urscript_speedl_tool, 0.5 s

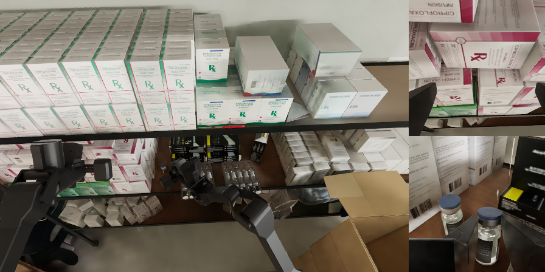R -137 802 522, -58 33 74, 79 -1 62, 17. L -361 564 375, -2 65 76, 100 1 2, 86. Camera 853, 0 75 66, 100 0 0

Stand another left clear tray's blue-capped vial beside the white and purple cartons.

speedl(in_tool([-0.013, 0.002, 0.008, 0.00, 0.00, 0.00]), a=5) # right
rq_move(247) # right
speedl(in_tool([0.000, 0.000, 0.000, 0.00, 0.00, 0.00]), a=5) # left
rq_move(0) # left
